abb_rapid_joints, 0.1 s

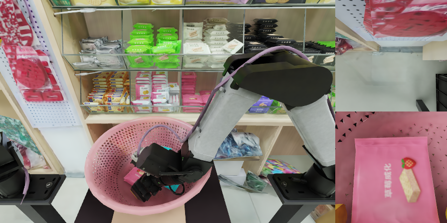R joints 88 132 61 18 22 24, 78 71 -77, 39 56 -73, 83 -56 1, 77. L joints 41 90 110 -88 17 37, 271 571 307, 47 1 -88, 1 -100 -1, 94. Camera -246 -7 415, 83 0 -56, 0 -100 -1
T_ROB_R: MoveAbsJ [87.9,131.5,61.1,18.4,21.5,24.2], vmax, fine, tool0;
T_ROB_R: g_MoveTo 77.0;
T_ROB_L: MoveAbsJ [40.9,89.9,110.2,-87.7,17.4,37.0], vmax, fine, tool0;
T_ROB_L: g_MoveTo 94.4;

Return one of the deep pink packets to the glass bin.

T_ROB_R: MoveAbsJ [87.3,131.9,62.2,18.7,20.0,22.9], vmax, fine, tool0;
T_ROB_R: g_MoveTo 77.8;
